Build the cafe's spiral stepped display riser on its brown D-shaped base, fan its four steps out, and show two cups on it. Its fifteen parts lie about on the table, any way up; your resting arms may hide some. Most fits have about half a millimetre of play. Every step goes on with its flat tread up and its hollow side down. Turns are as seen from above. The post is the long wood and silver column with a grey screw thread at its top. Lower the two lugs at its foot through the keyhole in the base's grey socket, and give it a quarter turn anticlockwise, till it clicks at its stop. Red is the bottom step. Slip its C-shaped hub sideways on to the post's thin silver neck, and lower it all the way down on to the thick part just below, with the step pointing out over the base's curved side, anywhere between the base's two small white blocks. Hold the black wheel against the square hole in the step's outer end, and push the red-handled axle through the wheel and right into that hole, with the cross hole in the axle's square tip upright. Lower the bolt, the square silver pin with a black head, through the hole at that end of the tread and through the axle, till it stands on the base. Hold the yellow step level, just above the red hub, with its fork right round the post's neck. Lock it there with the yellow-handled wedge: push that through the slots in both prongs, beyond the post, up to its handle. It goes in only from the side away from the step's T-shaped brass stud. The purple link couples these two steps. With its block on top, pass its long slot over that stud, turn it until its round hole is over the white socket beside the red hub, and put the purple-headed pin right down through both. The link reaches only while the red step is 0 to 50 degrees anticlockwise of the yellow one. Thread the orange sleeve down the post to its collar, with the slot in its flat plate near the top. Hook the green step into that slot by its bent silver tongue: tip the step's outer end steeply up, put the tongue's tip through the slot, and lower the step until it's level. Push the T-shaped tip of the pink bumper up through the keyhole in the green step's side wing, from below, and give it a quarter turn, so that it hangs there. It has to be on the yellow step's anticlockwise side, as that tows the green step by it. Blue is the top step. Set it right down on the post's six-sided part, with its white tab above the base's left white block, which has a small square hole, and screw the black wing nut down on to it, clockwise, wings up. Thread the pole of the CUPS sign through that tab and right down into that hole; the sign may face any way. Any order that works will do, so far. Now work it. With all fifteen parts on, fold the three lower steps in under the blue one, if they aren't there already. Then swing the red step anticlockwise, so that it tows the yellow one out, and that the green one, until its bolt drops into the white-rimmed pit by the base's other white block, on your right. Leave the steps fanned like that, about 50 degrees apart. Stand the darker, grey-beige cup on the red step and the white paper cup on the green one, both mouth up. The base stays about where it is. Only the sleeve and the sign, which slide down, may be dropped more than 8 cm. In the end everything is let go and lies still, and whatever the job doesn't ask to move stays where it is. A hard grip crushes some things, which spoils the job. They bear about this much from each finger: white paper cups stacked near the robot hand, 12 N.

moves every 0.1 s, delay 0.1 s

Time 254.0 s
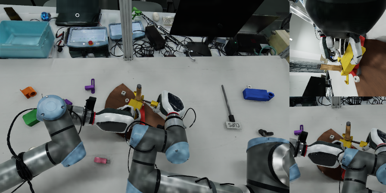C560 R527688347435571529544504590024 L493684332520586547408500540064

R498500502504500498490
R499500501504500498490
R499500500505500498490
R499499499505500498490
R500501499501500499490
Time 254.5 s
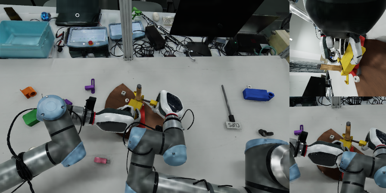C560 R525687348436570533544498590024 L493684332520586547408500540064

R499502498497500501490
R499502498495500501490
R499502499496500501490
R499502500496500502490
R499502502496499502490
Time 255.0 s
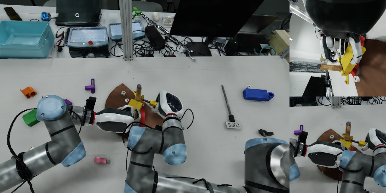C560 R525687347436570530544501590024 L493684332520586547408500540064

R498501502497500501490
R499501501
R499501501
R499500501
R498500501
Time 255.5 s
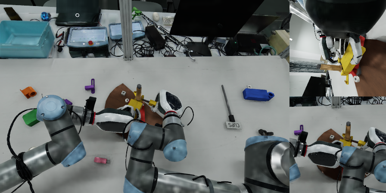C560 R524688348435570528544505590024 L493684332520586547408500540064

R498500501
R497500502501500500490
R497500502
R497500502
R497500501
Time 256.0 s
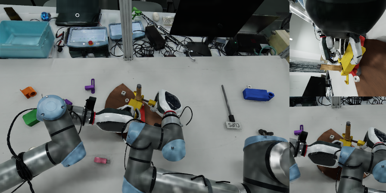C560 R523688348435570529544504590024 L493684333520586547408500540064

R496499501
R496499501
R500500500
hold
hold
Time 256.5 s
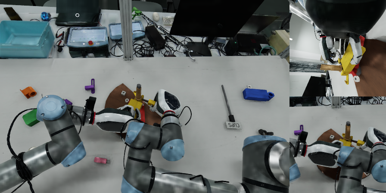C560 R523688349435571529544504590024 L493684333520586547408500540064

hold
R500500499
R500500498501501499490
R500501498
R500500500500500500490
R500500500500500500490
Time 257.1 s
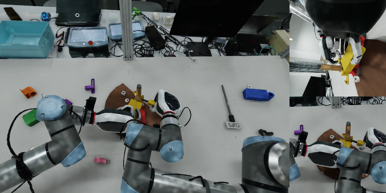C560 R523688348436571530545503589024 L493684332520586547408500540064

hold
hold
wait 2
R501501499
R500501500
R499501500
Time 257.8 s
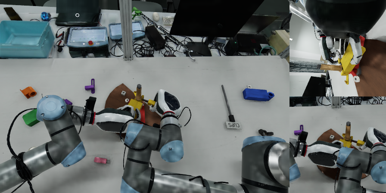C560 R523688348436570530545503589024 L493684332520586547408500540064

R498501501
R497500501
R496500501
R496500501
R496500501
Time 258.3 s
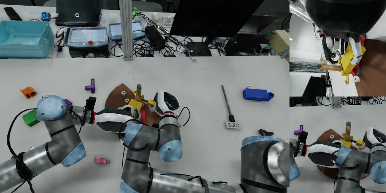C560 R522688349436571530545503589024 L493684332520586547408500540064

R496500502
R496500502
R496500502
R497500501
R500500500
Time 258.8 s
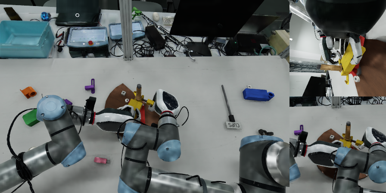C560 R521688349436571530545503589024 L493684333520586547408500540064

hold
hold
hold
L499501500500500499519
L499501500500500499519
